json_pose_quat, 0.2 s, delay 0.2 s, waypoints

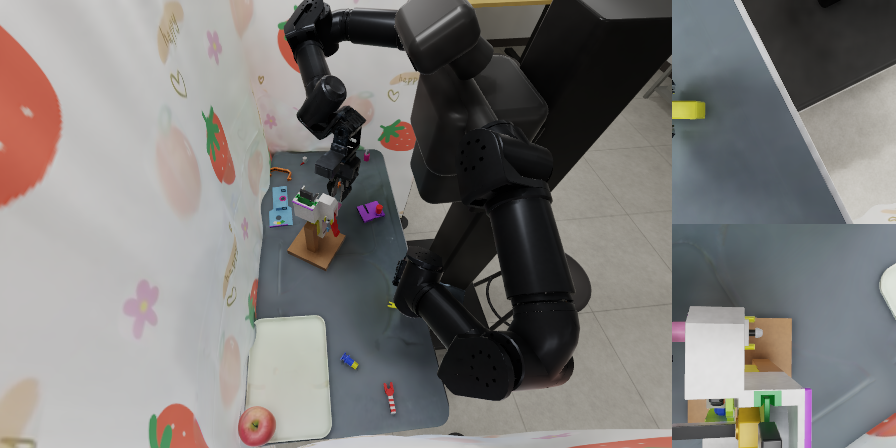R 258 -8 249, 15 21 -97, 84 -55 1, 23. L 92 263 49, 0 0 -100, 46 89 0, 18. Camera 323 575 956, -5 -56 -83, -100 10 0
{"right": {"position": [0.258, -0.008, 0.249], "rotation": [0.060, -0.871, -0.473, -0.116], "gripper": 0.023}, "left": {"position": [0.092, 0.263, 0.049], "rotation": [0.001, 0.238, 0.971, -0.001], "gripper": 0.018}}

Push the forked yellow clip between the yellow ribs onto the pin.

{"right": {"rotation": [0.060, -0.871, -0.473, -0.117], "gripper": 0.022}, "left": {"position": [0.092, 0.264, 0.048], "rotation": [0.001, 0.238, 0.971, -0.002], "gripper": 0.019}}
